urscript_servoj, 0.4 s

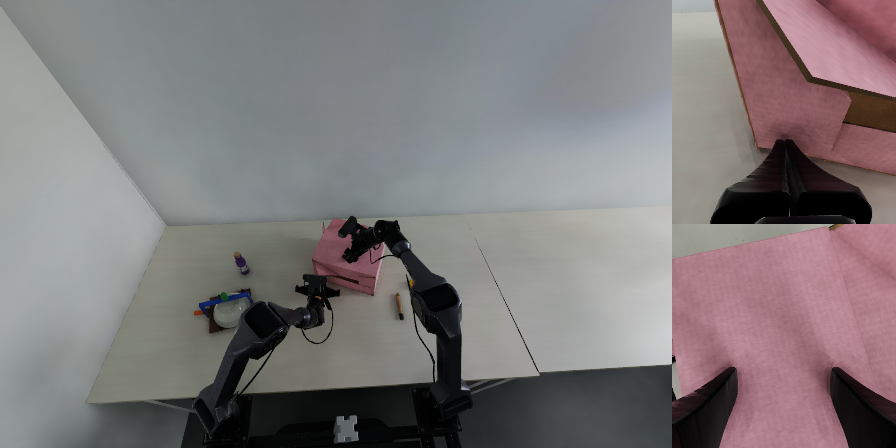R joints 19 123 -106 24 55 -49, 483 -81 157, 28 41 -87, 82 -57 0, 69. L joints -48 128 -59 -56 -41 26, 424 37 32, 84 -11 -53, -14 -99 -1, 0. Camera -76 10 987, 64 -4 -77, -4 -100 2
servoj([0.3367, 2.1452, -1.8416, 0.4175, 0.9616, -0.8554]) # right
rq_move(78) # right
servoj([-0.8318, 2.2290, -1.0376, -0.9747, -0.7092, 0.4497]) # left
rq_move(255) # left

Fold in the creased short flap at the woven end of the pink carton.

servoj([0.3338, 2.1781, -1.8166, 0.4117, 0.9871, -0.8646]) # right
rq_move(77) # right
servoj([-0.8302, 2.2280, -1.0560, -0.9498, -0.6887, 0.4402]) # left
